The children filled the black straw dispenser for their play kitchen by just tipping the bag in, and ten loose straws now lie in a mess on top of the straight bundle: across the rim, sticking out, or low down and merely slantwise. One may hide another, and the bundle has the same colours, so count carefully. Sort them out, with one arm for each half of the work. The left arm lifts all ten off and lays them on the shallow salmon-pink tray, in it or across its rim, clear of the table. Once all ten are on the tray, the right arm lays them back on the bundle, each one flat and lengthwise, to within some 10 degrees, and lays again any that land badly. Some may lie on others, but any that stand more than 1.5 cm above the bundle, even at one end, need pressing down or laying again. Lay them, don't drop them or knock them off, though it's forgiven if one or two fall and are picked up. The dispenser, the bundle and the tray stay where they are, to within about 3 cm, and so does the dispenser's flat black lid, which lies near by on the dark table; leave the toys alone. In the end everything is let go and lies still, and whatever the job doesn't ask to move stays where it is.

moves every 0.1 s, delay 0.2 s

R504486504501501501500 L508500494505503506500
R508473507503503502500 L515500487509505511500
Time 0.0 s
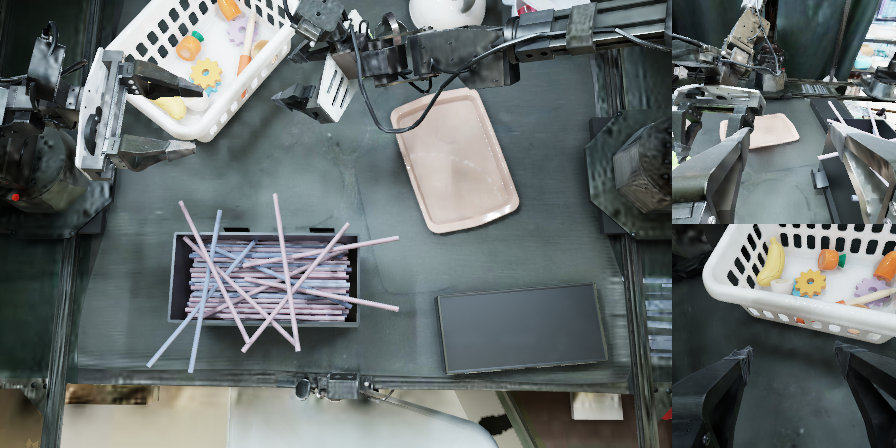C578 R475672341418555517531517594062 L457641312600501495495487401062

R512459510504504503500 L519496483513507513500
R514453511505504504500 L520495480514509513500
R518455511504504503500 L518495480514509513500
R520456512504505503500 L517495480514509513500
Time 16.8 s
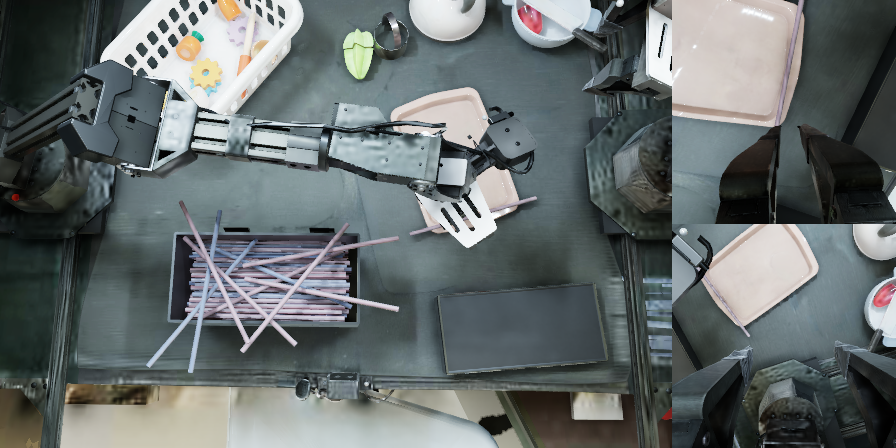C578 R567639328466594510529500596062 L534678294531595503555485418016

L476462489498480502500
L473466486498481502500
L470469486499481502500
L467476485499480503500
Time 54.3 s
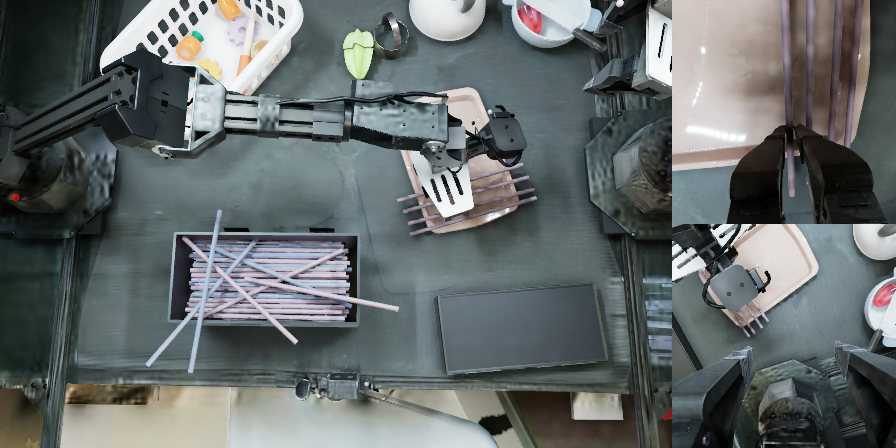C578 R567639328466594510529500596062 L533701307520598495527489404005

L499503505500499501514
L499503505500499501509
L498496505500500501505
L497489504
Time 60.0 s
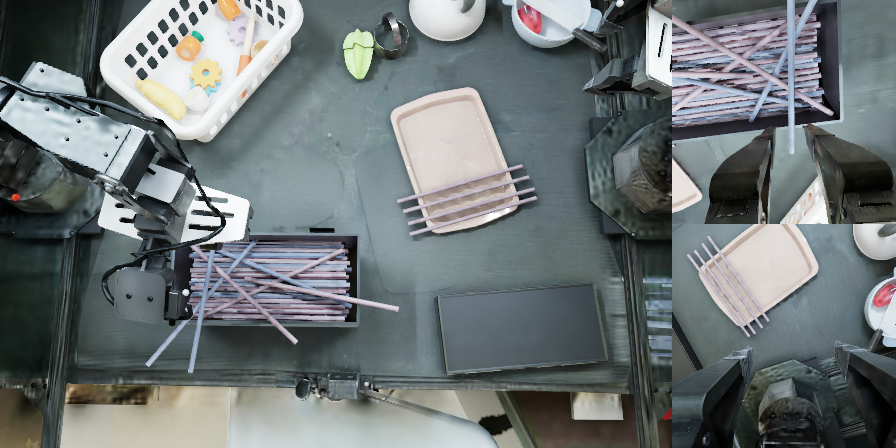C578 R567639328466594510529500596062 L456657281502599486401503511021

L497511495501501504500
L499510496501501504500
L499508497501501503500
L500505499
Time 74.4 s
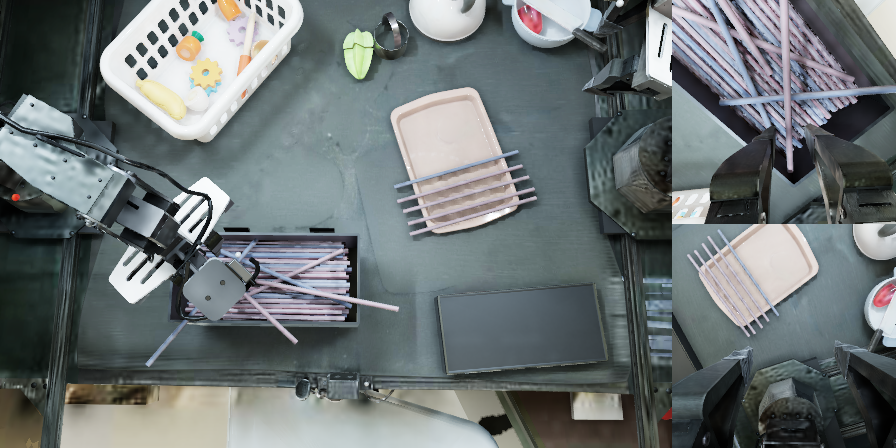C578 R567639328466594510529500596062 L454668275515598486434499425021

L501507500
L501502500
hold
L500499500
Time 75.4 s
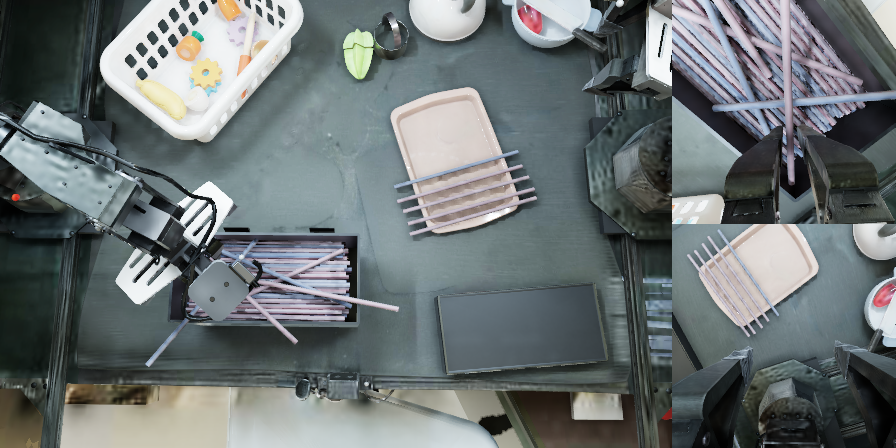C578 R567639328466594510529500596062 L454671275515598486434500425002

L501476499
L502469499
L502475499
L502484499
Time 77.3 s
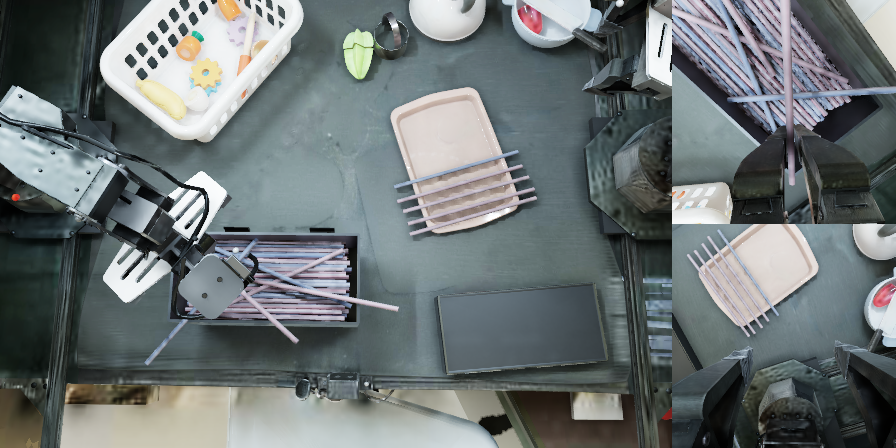C578 R567639328466594510529500596062 L457661276516598487438500422002

L530504520501490502499
L536504523501488502499
L525504518501491502499
L525505518500491502499
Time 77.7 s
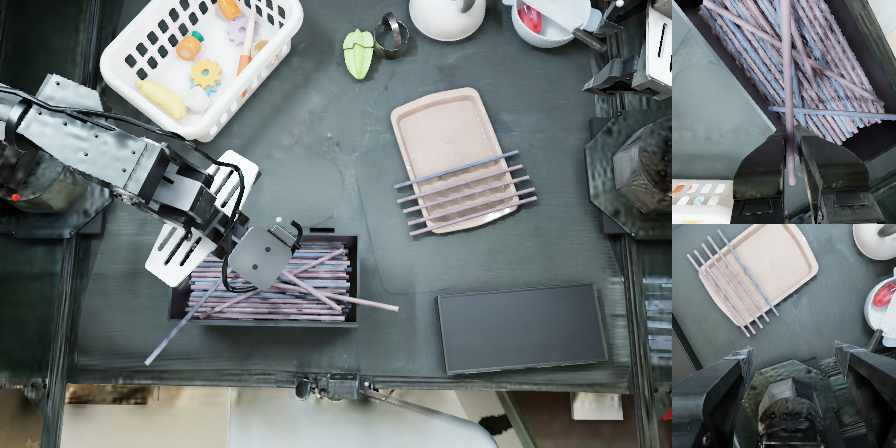C578 R567639328466594510529500596062 L467661282517598489448500415002

L529507519500490503499
L536508525500488503499
L526507519501491502499
L526508519501491502499
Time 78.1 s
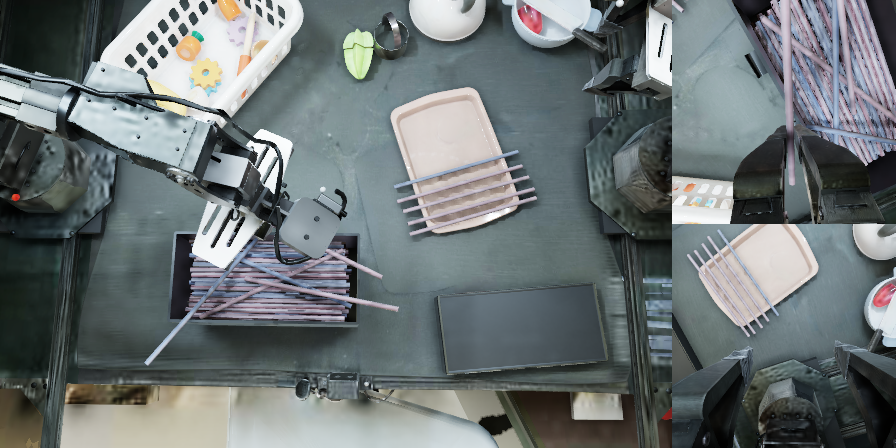C578 R567639328466594510529500596062 L477662288516598491457499410002

L529509520500490502499
L534511524500489502499
L526509521500491501499
L525511519500491502499
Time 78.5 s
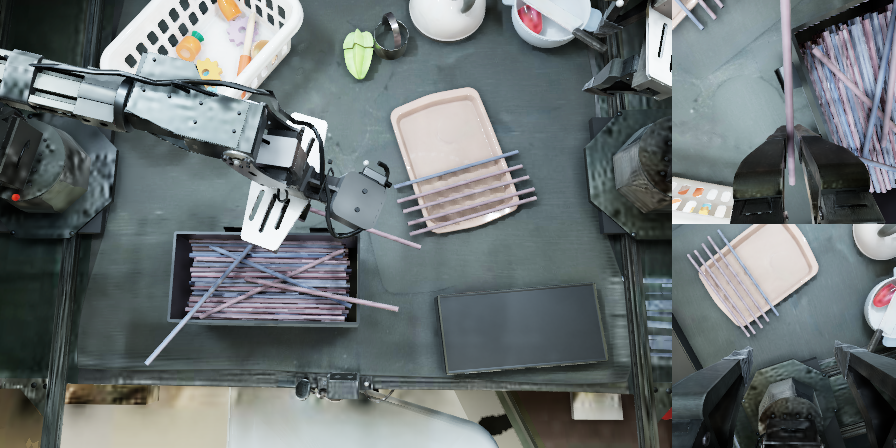C578 R567639328466594510529500596062 L487664293515599493467499405002

L528512519501490502499
L533515524501489502499
L523511520501491501499
L523513519500491501499
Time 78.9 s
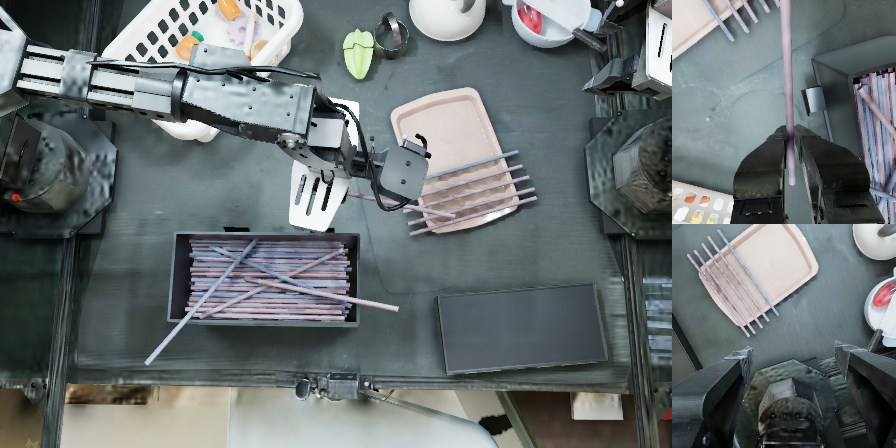C578 R567639328466594510529500596062 L497668299515599495478499402002

L527516520500490501499
L531520523500489502499
L522514520500492501499
L521515519501491501499
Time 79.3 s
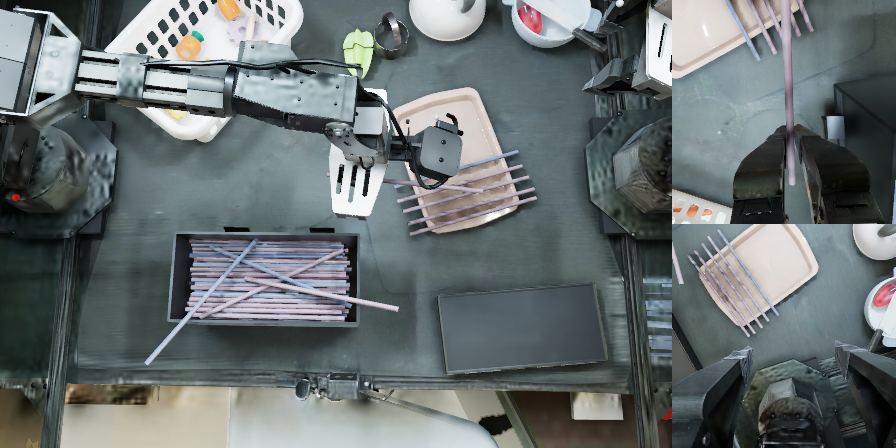C578 R567639328466594510529500596062 L507673304514599497489499401002

L524519519501490501499
L527524522501489502499
L520517519500492501499
L517520518500491501499
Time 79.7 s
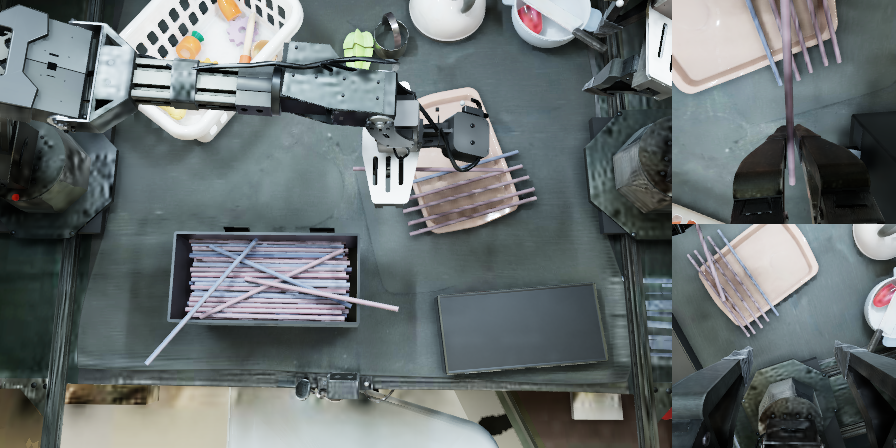C578 R567639328466594510529500596062 L515680309512599499500499400002

L519524517500489500499
L522530518501488501499
L515519516501492501499
L512521515501490501499
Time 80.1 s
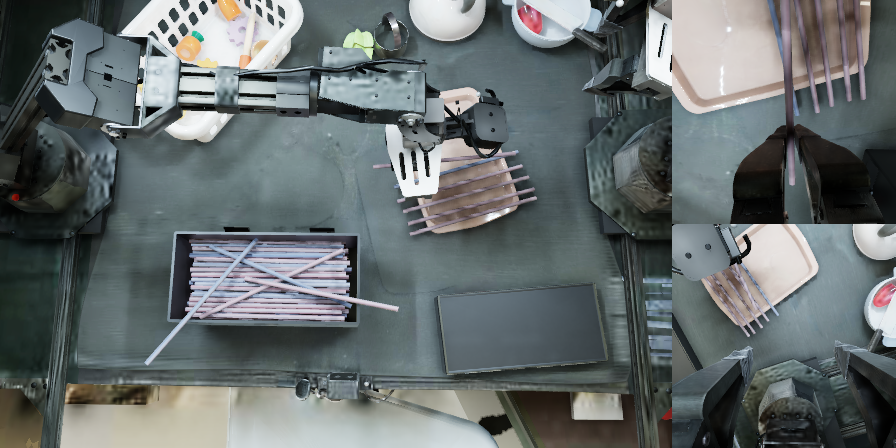C578 R567639328466594510529500596062 L522689313511599501512499401002

L512527513501487501499
L509522511500489501499
L506518511500493500499
L505516510500495499499
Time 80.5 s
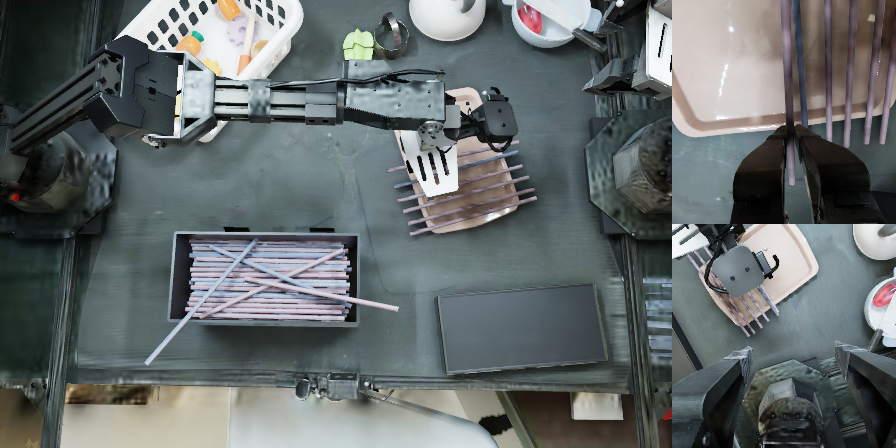C578 R567639328466594510529500596062 L526698316509600502524500403002

L503511508501497499499
L501505508
L499501507
L499501506
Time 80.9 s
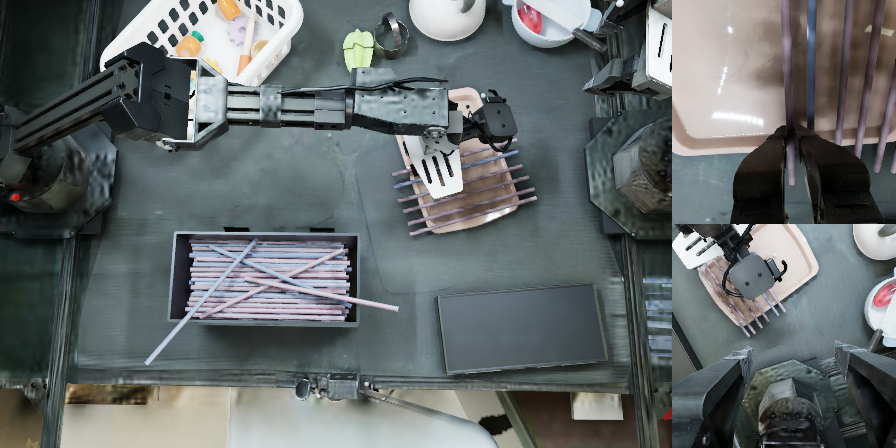C578 R567639328466594510529500596062 L528702317510599503527500404002

L498500506500499501514
L498500506500499501511
L498493505500499501507
L499486504
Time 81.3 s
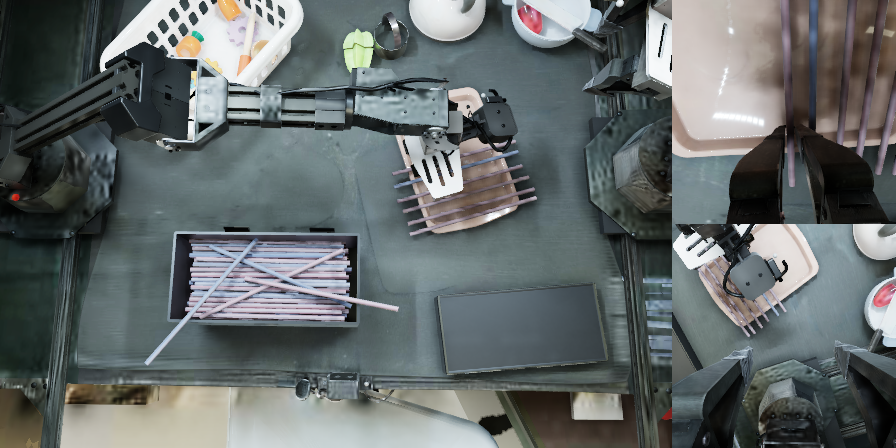C578 R567639328466594510529500596062 L528702317510599503527500404012

L499473502
L498463499
L500467499
L503474499500500496500
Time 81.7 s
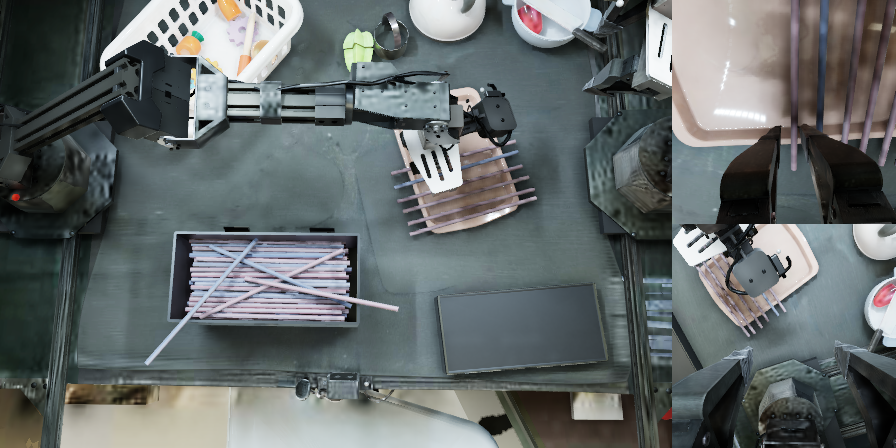C578 R567639328466594510529500596062 L526699318506600503528502404012

L504480499500501496500
L504482499500501496500
L503483499500501497500
L503484500500500497500
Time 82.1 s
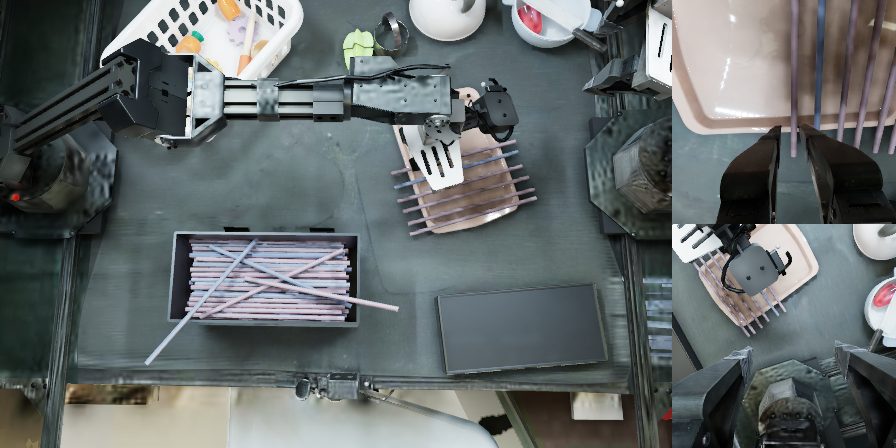C578 R567639328466594510529500596062 L526697318507600503528501404012

L503486499
L502491499
L501495499
L501498499
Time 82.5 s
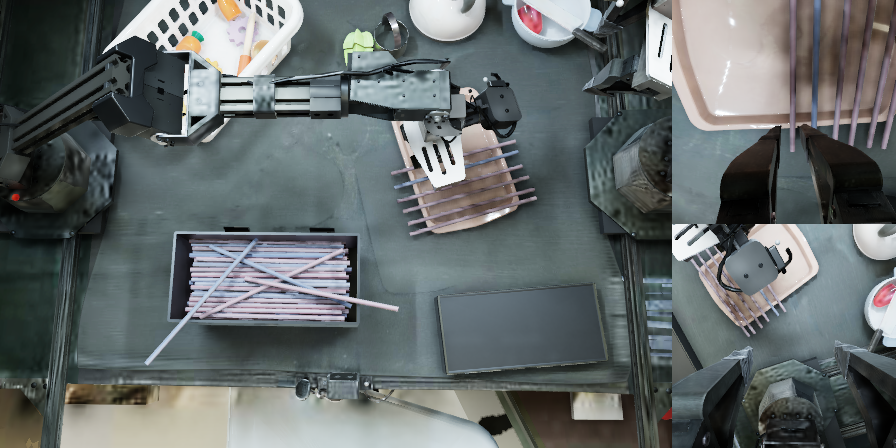C578 R567639328466594510529500596062 L526693318509600503528501404012

hold
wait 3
L492488495500496500500
L485475490500492500500
L474465481500490500500
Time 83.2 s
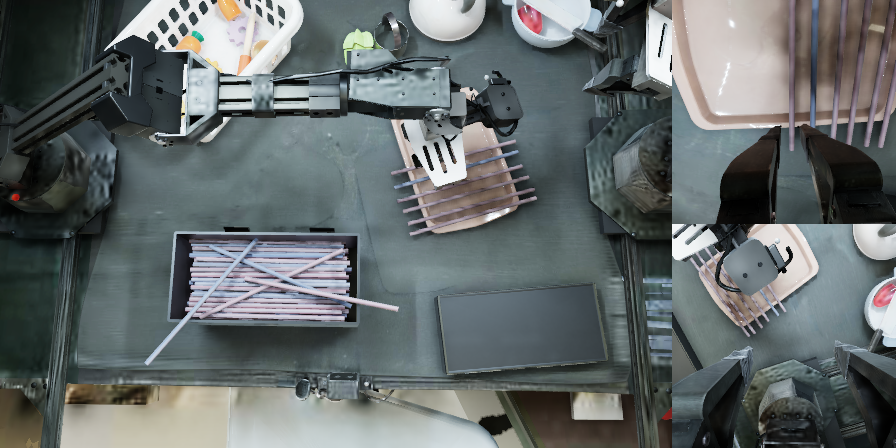C578 R567639328466594510529500596062 L526691318510599503530500405012

L466463473500490501500
L459465468500490501509
L455469465500490502509
L458478469500492502506
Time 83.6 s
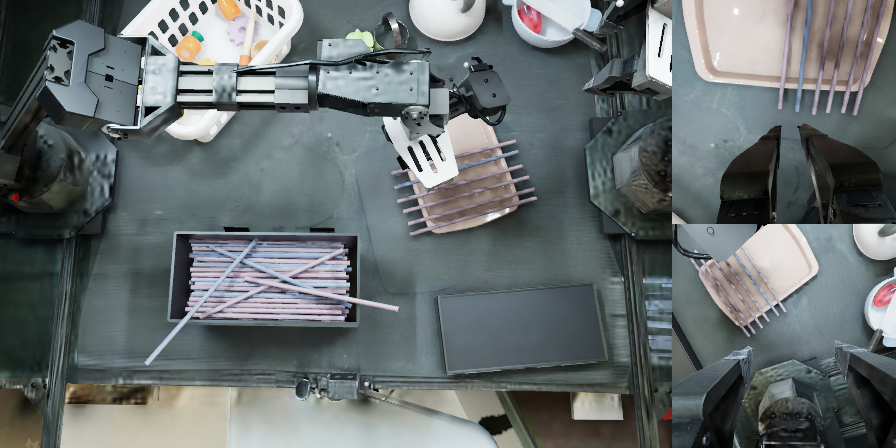C578 R567639328466594510529500596062 L517676311511599505543499410016

L461486474500493502500
L464492477500493503500
L476498485500496503500
L475500484501496503500
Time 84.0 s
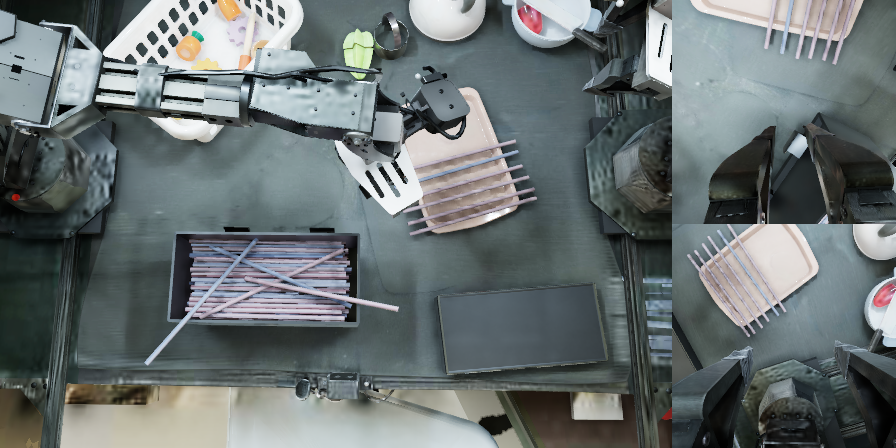C578 R567639328466594510529500596062 L504666301511599505553498415021

L470500482501494503500
L465497477501493503500
L474501481501497502500
L474505483501497503500
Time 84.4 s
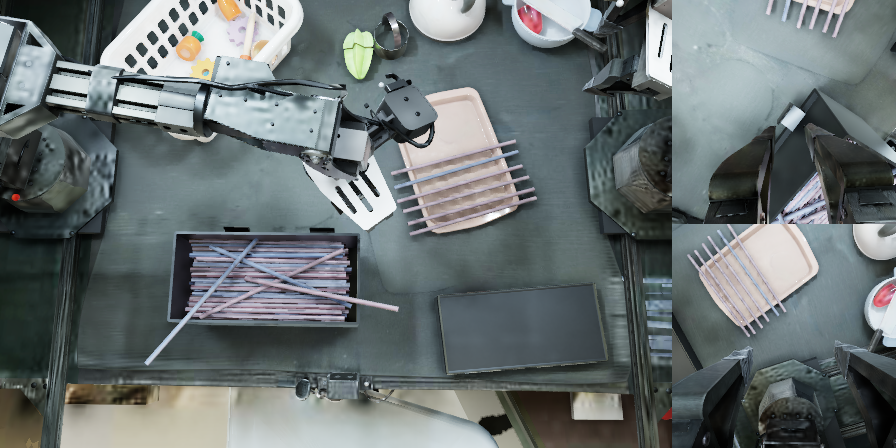C578 R567639328466594510529500596062 L495662295511599505559498419021

L470505481501494503500
L466503479501493503500
L474506482501497503500
L473508482501497504500
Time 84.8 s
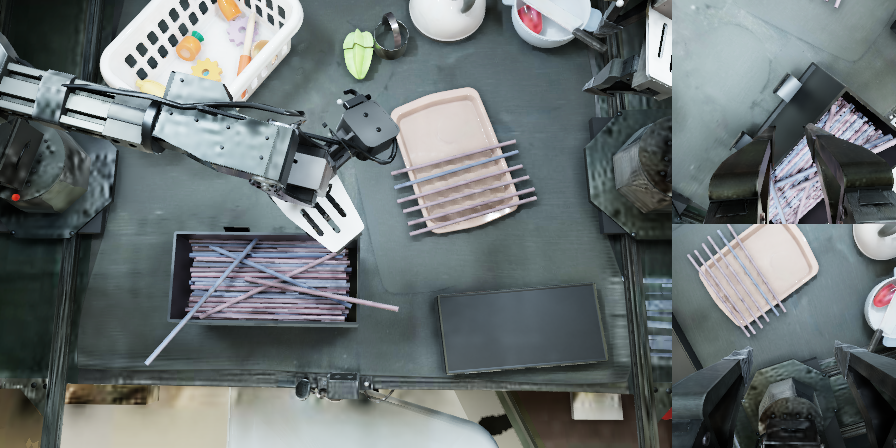C578 R567639328466594510529500596062 L486659288511599505565497424021

L470509482501494504500
L465508477502493504500
L474510483502496503500
L473512483502497504500
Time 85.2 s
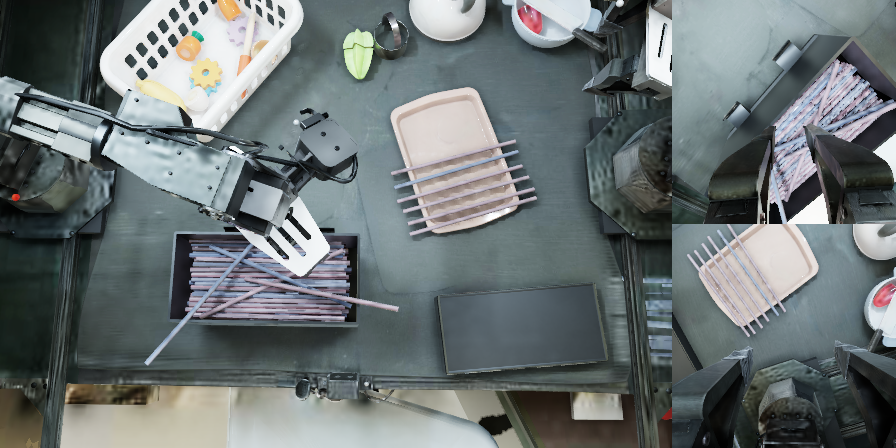C578 R567639328466594510529500596062 L477657281511599505570496429021

L470513482502495504500
L467513479502494504500
L474513482502497504500
L478515487503497504500
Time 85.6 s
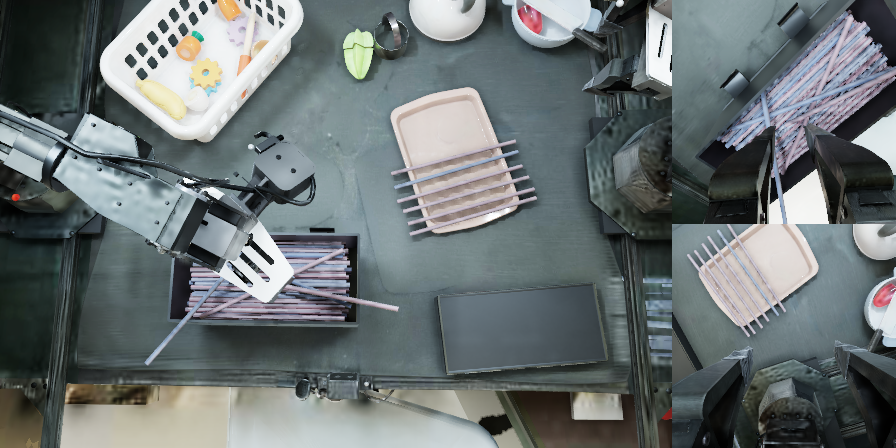C578 R567639328466594510529500596062 L467657273510599505574496433021

L480517490503496504500
L481517490503497504500
L484516491503498503500
L486516493503498503500
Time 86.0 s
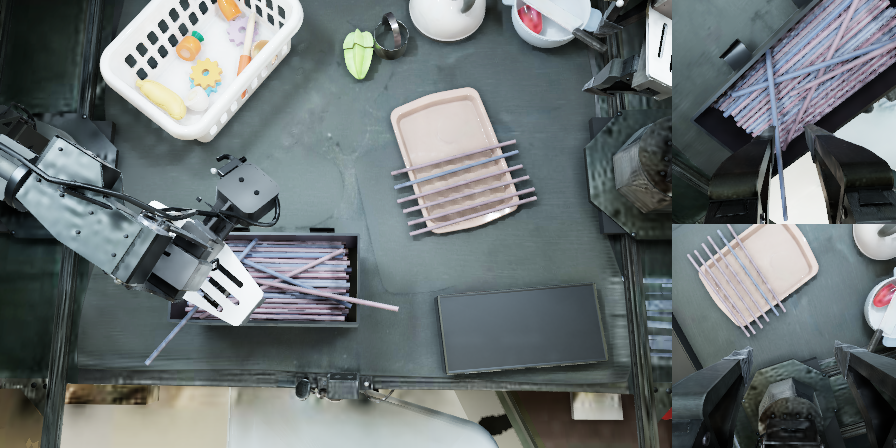C578 R567639328466594510529500596062 L461658269509599505577496437021

L489516495503499504500
L490516496503499504500
L490515497503499504500
L489515496503499504500
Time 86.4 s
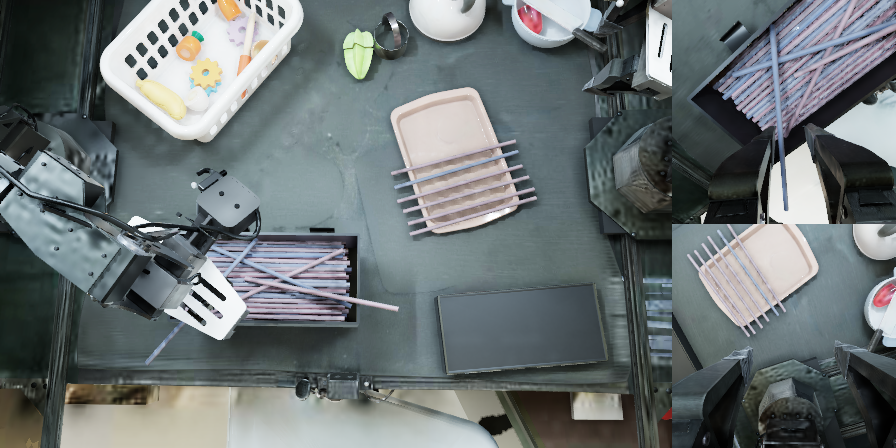C578 R567639328466594510529500596062 L458658266510599505579496439021

L490515495503499504500
L492515497503499504500
L494514499503500504500
L496514501503500503500
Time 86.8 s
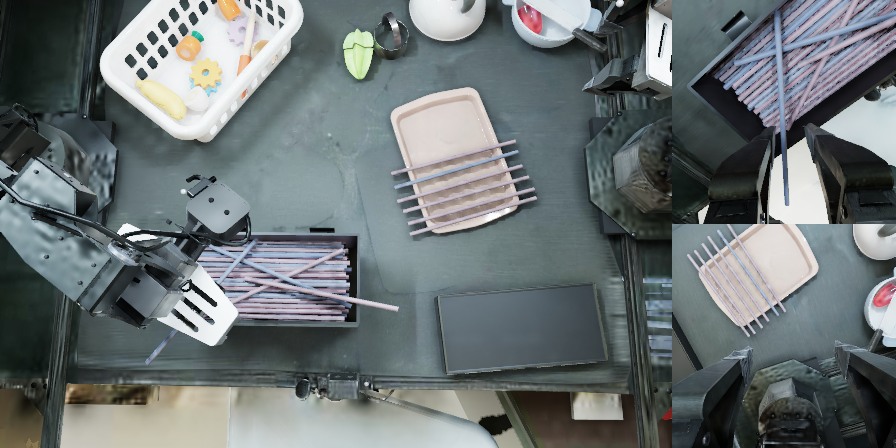C578 R567639328466594510529500596062 L456659264509599506580496440021

L497514502503500504500
L496514501503500504500
L497514501503500504500
L497513500503500503500
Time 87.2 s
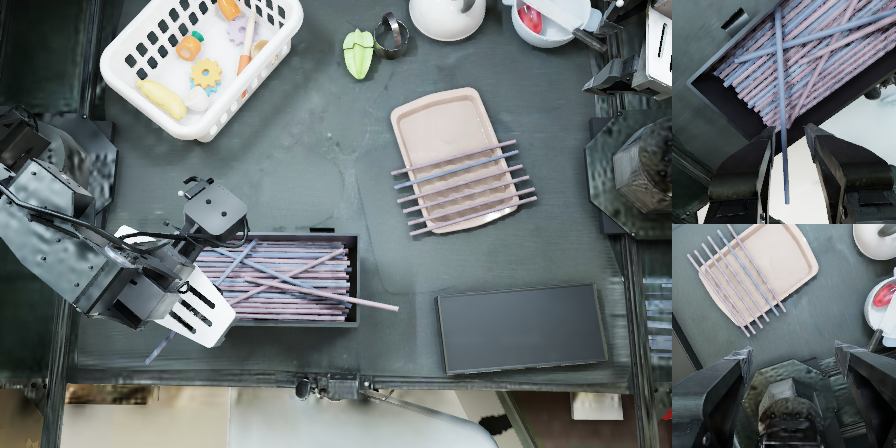C578 R567639328466594510529500596062 L455659264509599505580496440021

L499509500502500502500
L499506500
L500503501
hold
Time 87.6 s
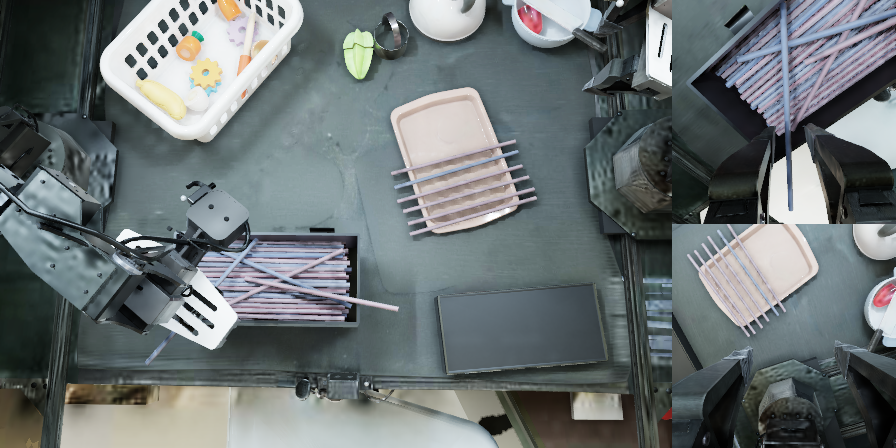C578 R567639328466594510529500596062 L454662264507599507580499440021

hold
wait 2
L501512500502500499500
L500524501504501498500
L499524499503501498500
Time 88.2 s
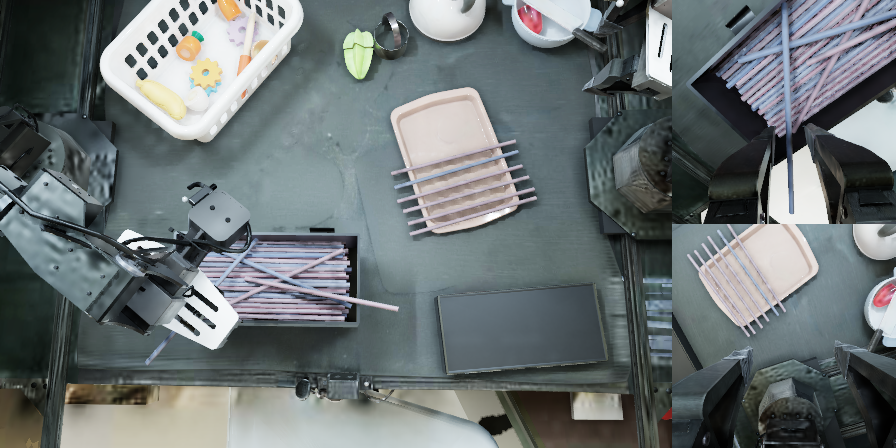C578 R567639328466594510529500596062 L455663265507599509580500440021

L499518499
L500509500
L500503500
L500500499
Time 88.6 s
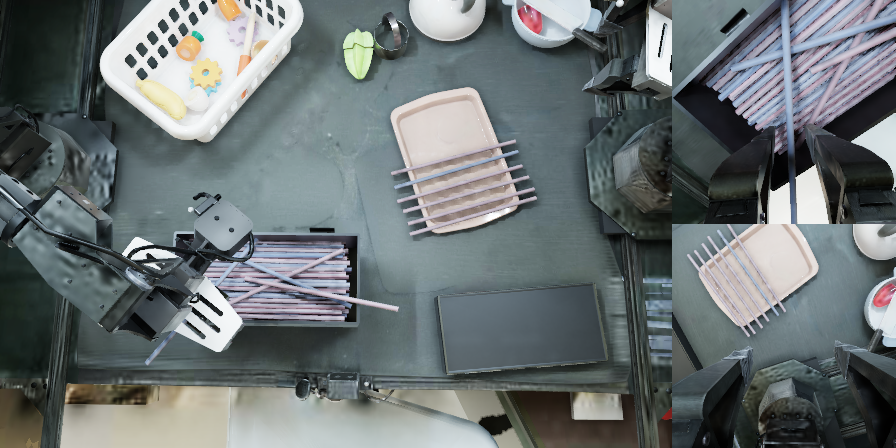C578 R567639328466594510529500596062 L455670265509599511579500439021

L500499499
hold
L499499500
L500498499500500500479
L500498499500500500479
L500492499500500500492
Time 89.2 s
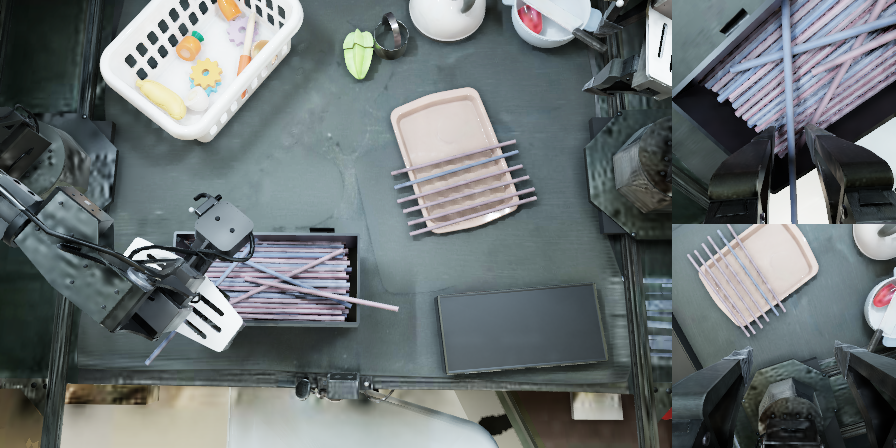C578 R567639328466594510529500596062 L455670265509599511579500439009

L501486499
L502471499
L501459499
L501467499
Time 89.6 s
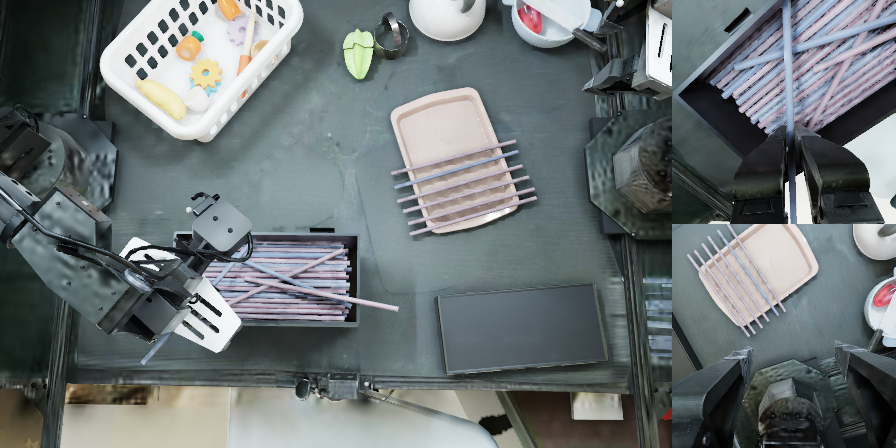C578 R567639328466594510529500596062 L454667265507599512580502439002

L501480500
L502490500
L502492499498501498499
L502492499498501498499
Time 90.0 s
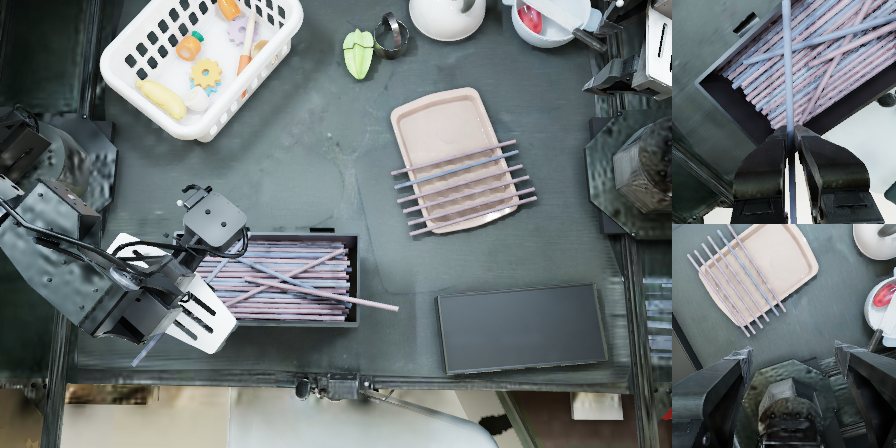C578 R567639328466594510529500596062 L454661265507599513580502440002

L501492499498501498499
L501494499
L501497499
L501498499
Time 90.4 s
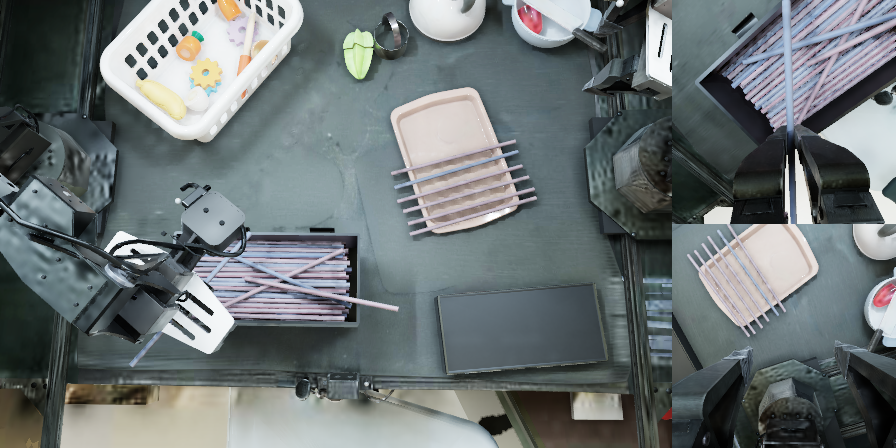C578 R567639328466594510529500596062 L454659265508599512579501439002

hold
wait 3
L512501510500503499499
L524500518501506499499
L522500517501504499499
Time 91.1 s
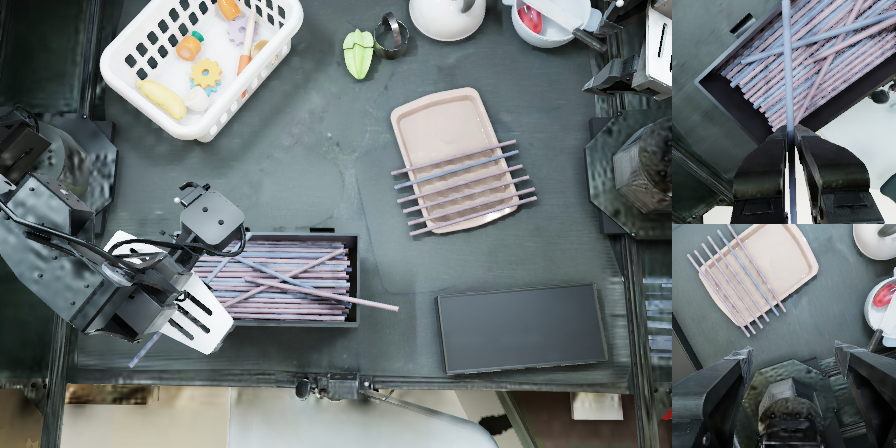C578 R567639328466594510529500596062 L455659265509599511578500437002

L525503520502502499499
L529506521502504499499
L534507525502504499499
L536507528502504499499
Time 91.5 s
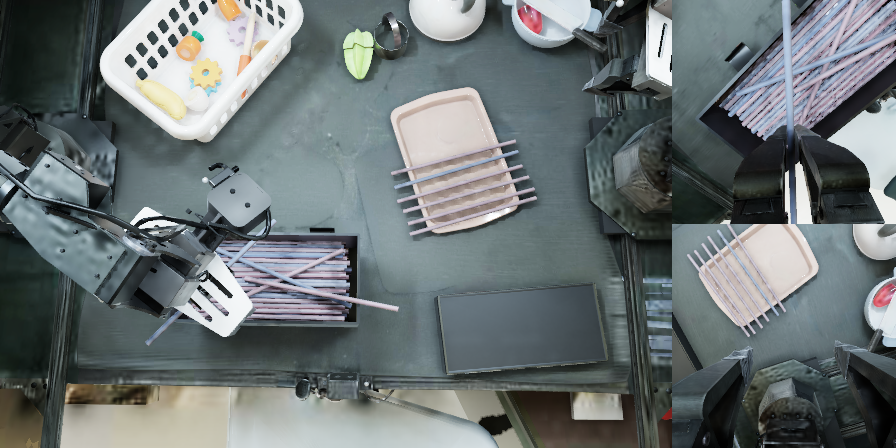C578 R567639328466594510529500596062 L463658271512599511573498432002

L535508528502504499499
L536509528502504499499
L525507519502502500499
L525508519502503500499
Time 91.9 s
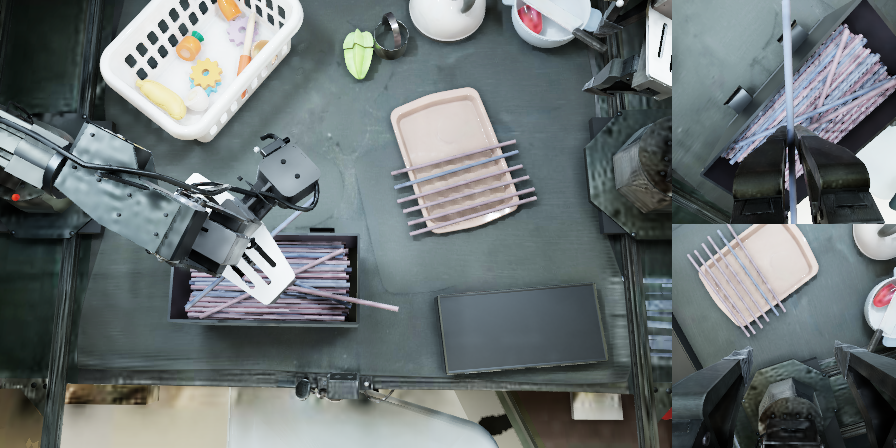C578 R567639328466594510529500596062 L475659280515598511568498427002

L529509521502504499499
L534511527502504499499
L525508522
L525509522501502500499
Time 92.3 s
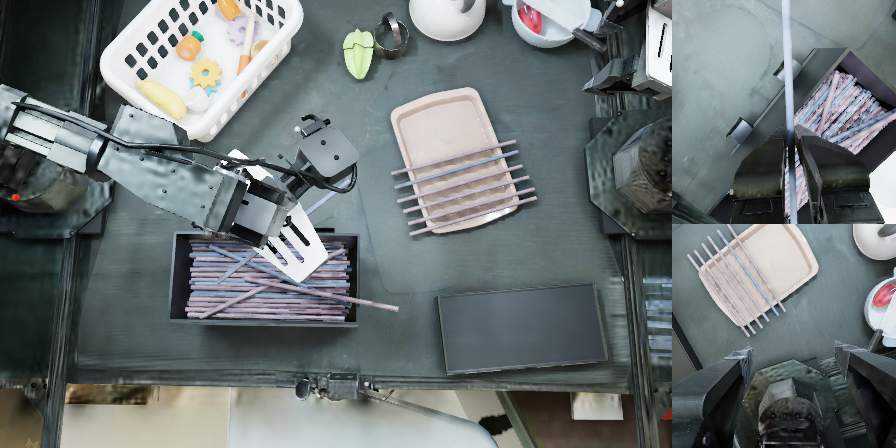C578 R567639328466594510529500596062 L484660287517598512564498423002

L528510522501504499499
L533512527501504499499
L524509520
L524510519501502499499
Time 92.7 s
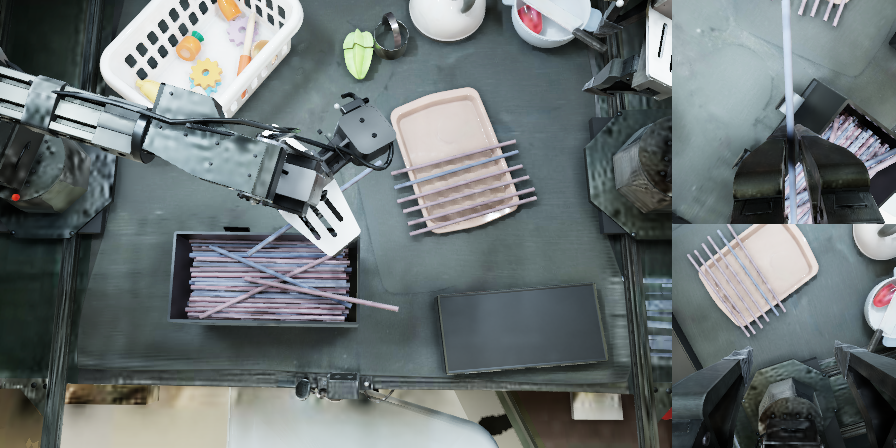C578 R567639328466594510529500596062 L493663294519597512559498420002

L528512520501505499499
L533514525501505499499
L524510521
L523512520501502499499
